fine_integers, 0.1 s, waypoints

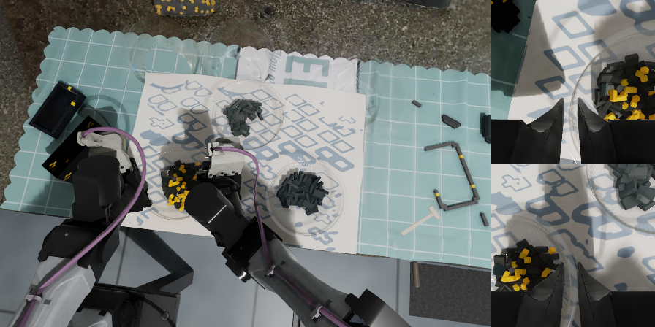R 301 89 62, 80 34 -50, 27 -94 -20, 13. L 253 233 56, 63 8 -77, 26 -96 12, 13. Camera 157 -1 771, 23 3 -97, 12 -99 0
30069,8852,6236,-24654,-2057,-13638,1264,25288,23347,5559,28992,4551,10516,1300

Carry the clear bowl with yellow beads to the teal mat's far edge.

30664,9489,9447,-24080,-1819,-13952,0,26632,23379,8691,28539,4514,11461,0
